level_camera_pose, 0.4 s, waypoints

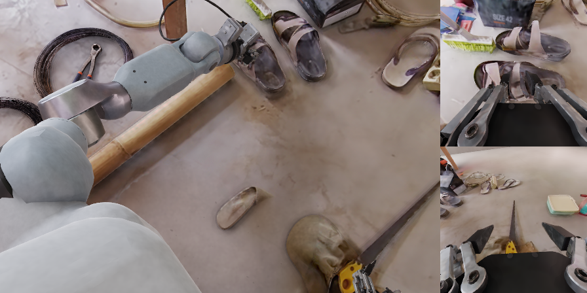R 372 973 4, 57 58 58, 71 0 -70, 101. L 108 1125 644, 53 72 45, 64 0 -77, 30. Camera 1202, 0 96 29, 100 0 0
R593743251557558558571500430101 L527781411553572545564500423030

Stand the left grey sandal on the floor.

L527780410553572544564500423000
